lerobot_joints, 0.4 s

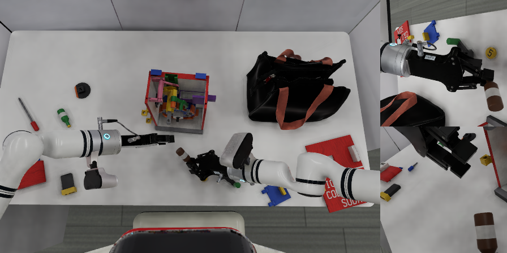R joints 36 84 -174 -86 33 -11 41, 250 -15 65, 18 77 -62, 80 -47 -36, 10. L joints -11 -97 106 92 94 63 -15, 299 57 151, 16 -77 -62, 2 63 -78, 35. Camera 147 -11 866, 25 0 -97, -1 -100 0
{"right_j1.pos": 35.7, "right_j2.pos": 83.6, "right_j3.pos": -174.3, "right_j4.pos": -85.8, "right_j5.pos": 33.4, "right_j6.pos": -10.7, "right_j7.pos": 41.2, "right_grip.pos": 17, "left_j1.pos": -11.1, "left_j2.pos": -97.5, "left_j3.pos": 106.4, "left_j4.pos": 91.8, "left_j5.pos": 93.9, "left_j6.pos": 63.3, "left_j7.pos": -14.6, "left_grip.pos": 59}

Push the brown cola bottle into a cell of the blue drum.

{"right_j1.pos": 35.7, "right_j2.pos": 83.6, "right_j3.pos": -174.4, "right_j4.pos": -85.7, "right_j5.pos": 33.3, "right_j6.pos": -10.8, "right_j7.pos": 41.2, "right_grip.pos": 0, "left_j1.pos": -5.2, "left_j2.pos": -98.5, "left_j3.pos": 109.3, "left_j4.pos": 96.8, "left_j5.pos": 96.7, "left_j6.pos": 61.3, "left_j7.pos": -14.4, "left_grip.pos": 61}
